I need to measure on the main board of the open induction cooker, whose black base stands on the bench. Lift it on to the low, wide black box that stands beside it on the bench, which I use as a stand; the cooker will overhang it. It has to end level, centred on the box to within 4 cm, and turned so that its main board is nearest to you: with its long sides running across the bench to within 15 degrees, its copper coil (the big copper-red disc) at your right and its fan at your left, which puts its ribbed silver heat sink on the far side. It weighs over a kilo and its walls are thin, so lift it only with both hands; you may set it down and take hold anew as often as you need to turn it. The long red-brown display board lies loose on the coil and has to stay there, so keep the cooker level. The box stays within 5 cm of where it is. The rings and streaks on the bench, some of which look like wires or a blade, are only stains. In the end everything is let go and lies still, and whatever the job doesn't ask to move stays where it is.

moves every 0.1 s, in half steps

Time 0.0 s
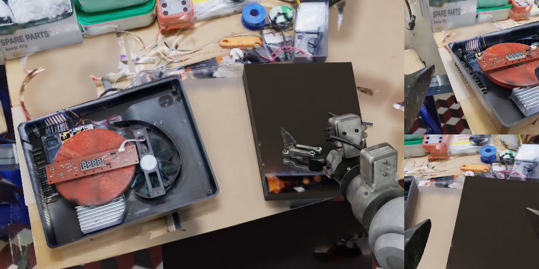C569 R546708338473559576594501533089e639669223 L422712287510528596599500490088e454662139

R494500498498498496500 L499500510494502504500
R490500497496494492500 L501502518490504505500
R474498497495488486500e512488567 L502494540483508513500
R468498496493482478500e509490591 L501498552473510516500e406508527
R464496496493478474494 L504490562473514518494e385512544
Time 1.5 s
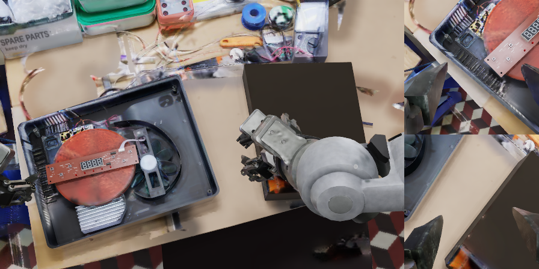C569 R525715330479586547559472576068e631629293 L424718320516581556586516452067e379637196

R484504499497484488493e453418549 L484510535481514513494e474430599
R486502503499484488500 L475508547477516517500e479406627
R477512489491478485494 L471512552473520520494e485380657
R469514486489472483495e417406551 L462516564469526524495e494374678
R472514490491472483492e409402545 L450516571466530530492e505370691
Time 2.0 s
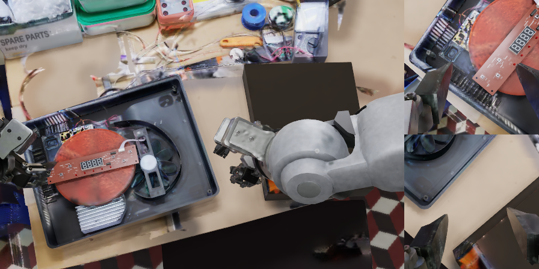C569 R517719325482592534536475590057e614608306 L432722327523586545579510440058e377630216

R474514491493472484494 L430512576466532534494e517364693
R473516488493472484493 L415508579470534536492e530368684
R471520484491472485495e405434523 L411502579476530535495e543384661
R471520486491472487494e407440517 L430502572485522525494e545422623
R475520487491472487500 L467512552487518513500
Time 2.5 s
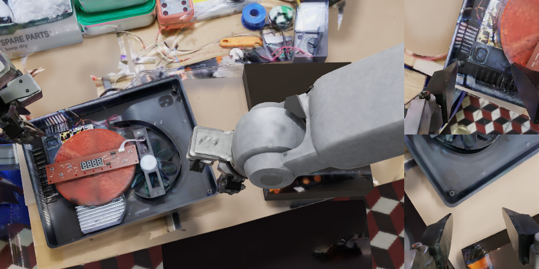C569 R510724319486597520509481598048e592593312 L424725341516596523559509420048e383611250

R473522484489470487500 L486522539487520509495
R471524480489470489500e417470507 L492520544490520507500
R471522482490474491500e414468503 L492522538490518505500
R477520487492476492500 L492522532492516504500
R482516491494482496500 L493516526496512504500e534494544
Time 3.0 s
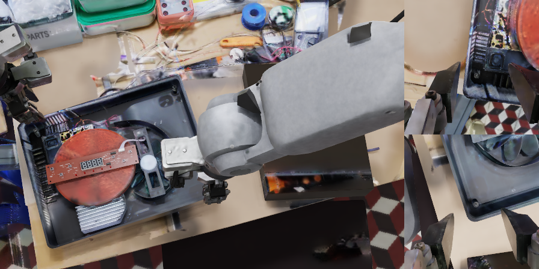C569 R503729313490599507484491598047e575587314 L424730350515598512544504410045e393610267

R484514491494486498500e442476493 L493514520496510504500e530494536
R489514487492488498500e438472490 L493510516496508504500
R494508498496488496500 L493508516496506502500
R494508500498490496500 L497510512496506502500
R490508495498492498500 L497510512498506502500
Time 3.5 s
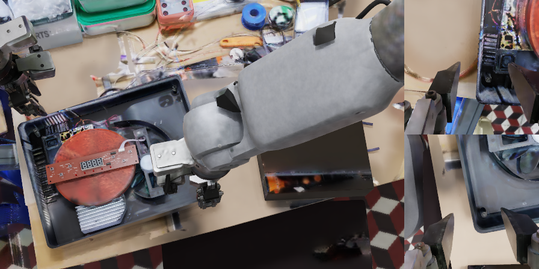C569 R501732311492600502475496597047e565584313 L424732354514599508538502407045e398610273

R494506496 L498506506
R494506494496494500500e480496497 L496506506498504502500
R492508492496492498500e476498499 L498508508498506502500
R494506500498494498500 L500506506
R498504500 L498504502
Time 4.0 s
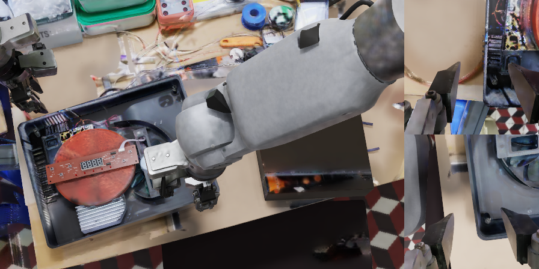C569 R499733309493600499470499595047e561585313 L424733356514599506534501406045e401611276

hold
hold
hold
hold
R500520496500498500488 L496522492498500500490
R502540494500498500488 L495542488498498500490
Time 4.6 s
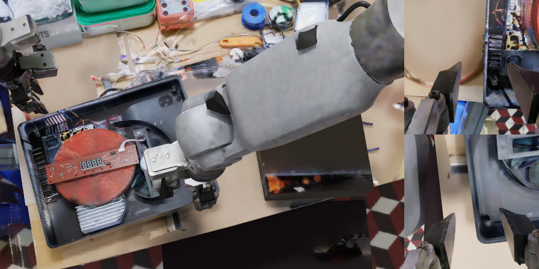C569 R499736309493600498469499595041e561587314 L423735355514599506534501406040e401613276

R504556494500500500485 L497556490500498500486
R502556498500500500491 L500554496500500500491
R502548498500500500494e501552516 L502546498500500500495
R500526498e507534512 L500526500
R500522498498502500495 L500520500500500498495
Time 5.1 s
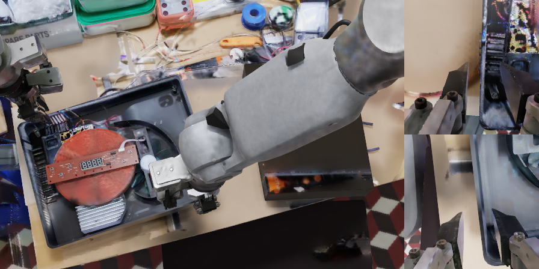C569 R500746308493600498469499595029e559596317 L423746354513599506534501406029e402619278

R498522502500500500495 L500520504500500498495
R500524502 L500522502
R500520498 L502518502
R500516500e506524506 L502514502e498518498
R498512500e510520505 L502510502e498516498
